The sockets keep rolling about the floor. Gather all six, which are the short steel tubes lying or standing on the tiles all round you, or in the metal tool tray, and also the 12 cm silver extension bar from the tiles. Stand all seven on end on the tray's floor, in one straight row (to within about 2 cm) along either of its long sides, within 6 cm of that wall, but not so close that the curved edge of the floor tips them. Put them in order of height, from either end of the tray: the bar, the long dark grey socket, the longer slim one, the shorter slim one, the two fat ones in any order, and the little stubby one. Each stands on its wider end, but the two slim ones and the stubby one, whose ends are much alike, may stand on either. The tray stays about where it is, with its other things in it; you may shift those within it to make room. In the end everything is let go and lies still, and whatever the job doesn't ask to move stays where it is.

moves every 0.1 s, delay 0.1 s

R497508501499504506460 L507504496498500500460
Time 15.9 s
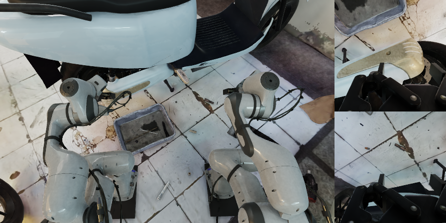C562 R591707388498589546400500497089e583660239 L414708382500589545400500499089e432661234

R493516502498508511460 L514509492496501501460
R490524503497512516460 L523515486493501501460
R489527504497514518467 L532519481490501501466
R490527506497514518477 L538521478489501500476
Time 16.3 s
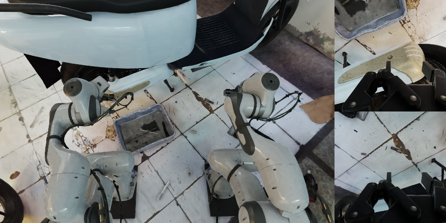C562 R589713387492590542401488505054e583658240 L418712380498591540400498500056e432661234

R491525506497514517487 L541522477489501500486
R492523506497514517500 L541523476489501500495
R492522506497513516500 L541524475489501500500
R492522506497513516500 L540524475488501499500
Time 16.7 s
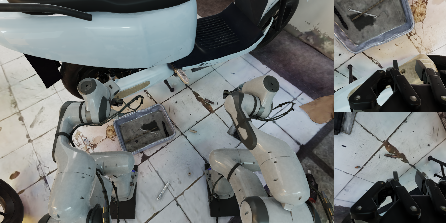C562 R586720388483590539405475517041e584656243 L428718375498595531400497502041e431661234

R491522506497513515500 L540524475488501499500
R490522506496513515500 L540524475488501500500
R490522506496513515500 L540524475488501500500
R489521506495512515500 L541524475487500500500
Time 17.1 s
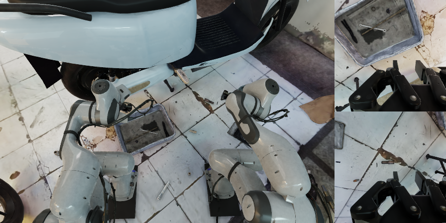C562 R584727388475589537412463530041e585653246 L439726368499598521400498505041e429660235

R489521507495512515500 L540524475487500500500
R489521507495512515500 L540524475487500501500
R489522506495512515500 L540524475487501501500
R490522505494512515500 L540523474487501501500
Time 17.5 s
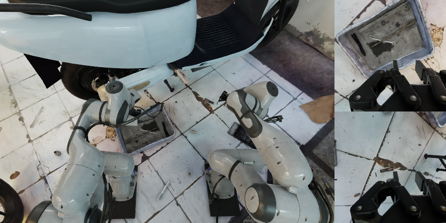C562 R581734388465587534423453543041e587649251 L451734361499600508400498507041e426656239

R490522505494513515500 L540522474487501501500
R490522505493513514500 L541522474487501501500
R490522504493513514500e508486524 L541521474487500501500
R490522503492512514500e507487525 L542520474486500501500
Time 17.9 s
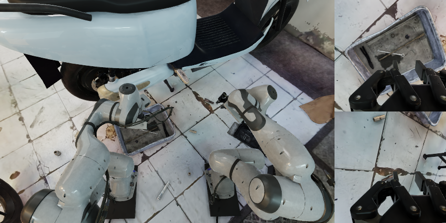C562 R579740388458585532435447554041e589646256 L460741355498600498400498508041e425652244

R491523503492512513500 L542518474486500501500
R492523503492512513500 L543518475486501501500
R492523502492512513500 L544518475486501501500
R491523501491512513500 L544518475487501501500
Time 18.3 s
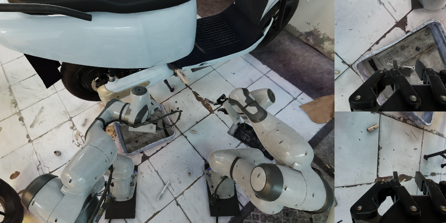C562 R577747388450581530448445565041e591642263 L470748348498599486400499510041e426646252

R491523501491512513500 L544518475487501501500
R492523500490512512500 L545518476488500501500
R492524499490512512500 L545519477488500501500
R492525498490512512500 L546520477488500501500
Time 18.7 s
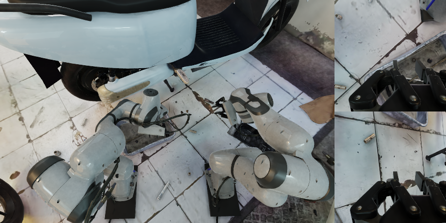C562 R574755386442577527464446576041e594639272 L482755340496596473401499511041e429640264

R492525497490512512500 L547521477488500501500
R493526495490512512500e503491534 L547521477488500501500
R493526494490512511500e501492535 L548521477488500501500
R493526492489511511500 L548521477488500501500
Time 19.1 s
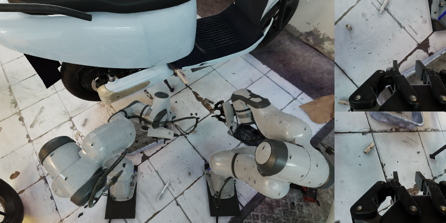C562 R571761384437573526479451584041e595637279 L491760334495593464401499512041e433636276

R492526491489510512500 L548521476488500501500
R491525490489509512500 L548521476488500501500
R491525489490509513500 L548521476489500501500
R490524488490509513500 L548521475489500501500
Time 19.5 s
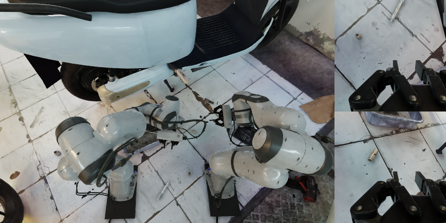C562 R569770380432568525495461592041e594635290 L504767326493588453401499514041e440635292

R490524487489509513500 L549521475488500501500
R490524486489509512500 L549521475488499501500
R490524486489509512500 L549522475488499501500
R490524485489509512500 L549523475488499501500
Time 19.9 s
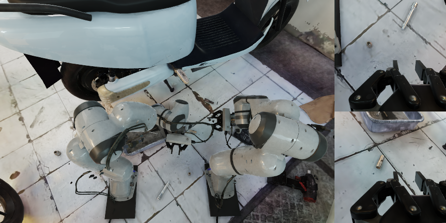C562 R567776376427564524507471596041e594635300 L513773320491583445401499515041e446636305

R490524483489509511500 L548523475489499502500
R493517489492506508500 L537516483492499501500
R493517489492505507500 L534516485493500501500
R493514491493505508500 L531514487494500501500
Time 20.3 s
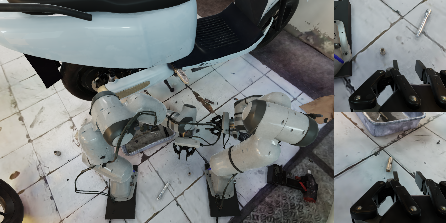C562 R565783370423560523517483597041e591635312 L524779313491577437401500514041e454642319

R493514492494506508500 L529514488495501501500
R496511496496504506500 L523511491497501501500
R496512498496504504500 L520511493
R496511500497503504500 L517510495499501501500
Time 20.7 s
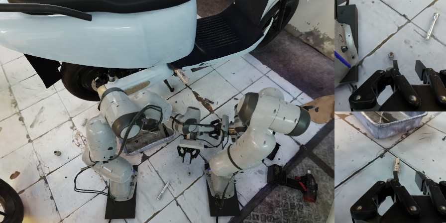C562 R563787366421556523522492597041e589637321 L530783309491572432401501514041e459647327

R495510500497503504500 L515509496
R495510500497502504500 L514509496500501501500
R495510501497502503500 L513508497
R494509502498502503500 L512508497500501501500
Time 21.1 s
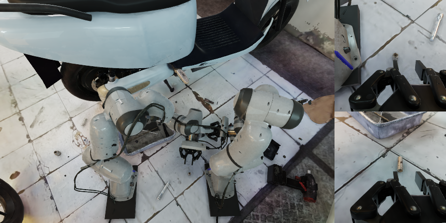C562 R562789365420555523525496597041e588639327 L532785307490571430401501515041e461649330

R494509502498502503500 L512508498
R493509501498502503500 L512508498500500501500
R495506502 L510506500
R496504503 L508504501
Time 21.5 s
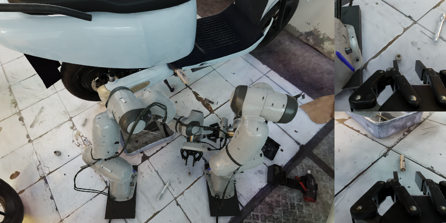C562 R561792363419554523527500596041e586641332 L534786306490570429401500515041e463651332

R497501505 L507503503
R497500506 L507502503
R497499506 L506501504
R497499506 L506501503
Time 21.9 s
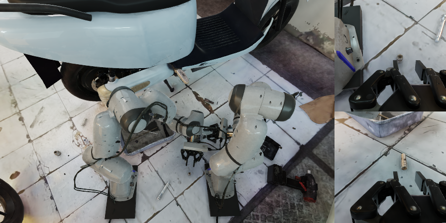C562 R561793363419554523528501596041e586642334 L535787306490569429401500514041e464652333

R497499504 L505501503
R498500503 L503502502
L501501501
hold
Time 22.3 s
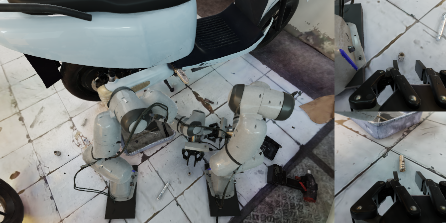C562 R560793365419553524528500596041e585642335 L536787306489571430401500515041e464652333

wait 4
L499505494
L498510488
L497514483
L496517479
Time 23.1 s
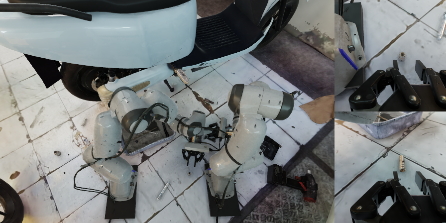C562 R560793365419553523528500596041e585642335 L536789305489571430401500515041e465653333

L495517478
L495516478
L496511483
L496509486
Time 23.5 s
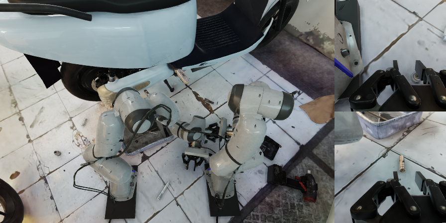C562 R560793365419553523528500596041e585642335 L536795300488571431401499516041e468655334

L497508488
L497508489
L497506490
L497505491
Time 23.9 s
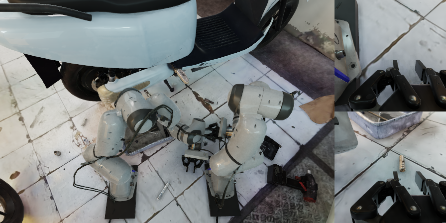C562 R560793365419553523528500596041e585642335 L535797298488571431401499516041e470657335

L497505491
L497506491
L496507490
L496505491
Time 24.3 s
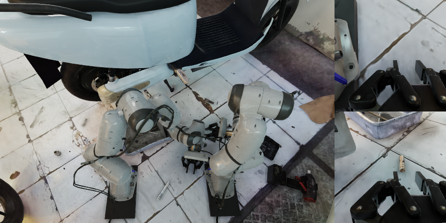C562 R560793365419553523528500596041e585642335 L535799296488571430401499516041e471658336

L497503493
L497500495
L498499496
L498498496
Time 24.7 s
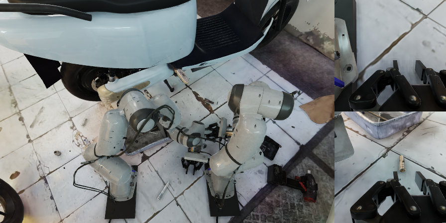C562 R560793365419553523528500596041e585642335 L535801296488571430401499516041e471659336

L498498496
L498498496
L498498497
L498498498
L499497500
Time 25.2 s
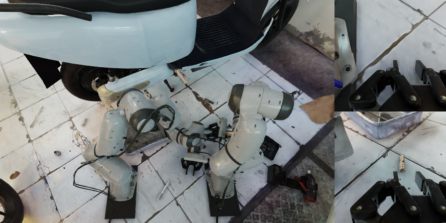C562 R560793365419553523528500596041e585642335 L535801295489570430401499514041e471659336

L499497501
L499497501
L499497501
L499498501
